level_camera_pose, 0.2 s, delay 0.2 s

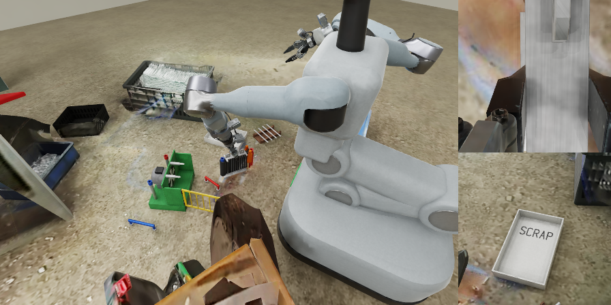R 281 548 1225, -81 58 6, 7 -1 100, 101. L 37 949 903, 32 94 14, 39 0 -92, 29. Camera 1090, 0 71 70, 100 0 0
R570637556419558506507499600101 L509737476532594514539500408029

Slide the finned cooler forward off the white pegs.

L510740476532594514539500408000
